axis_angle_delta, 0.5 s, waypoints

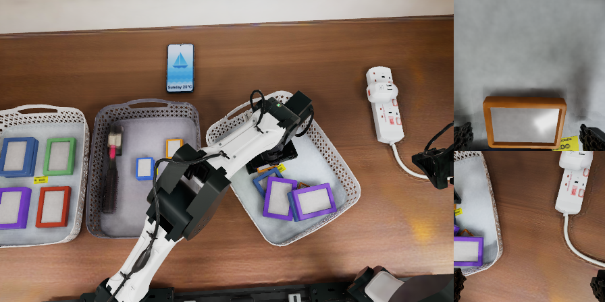R 241 -373 261, 53 23 -82, 24 -96 -11, 88. L 326 -79 19, 1 -1 -100, 29 -96 1, 73. Camera 16 28 905, 36 -1 -93, -4 -100 -1

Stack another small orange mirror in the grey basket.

right position: 0.0 0.0 0.0; rotation: -0.83 -0.52 0.20 0.1
left position: -0.1 0.1 -0.3; rotation: 0.79 0.58 0.21 0.3; gripper: 7.4
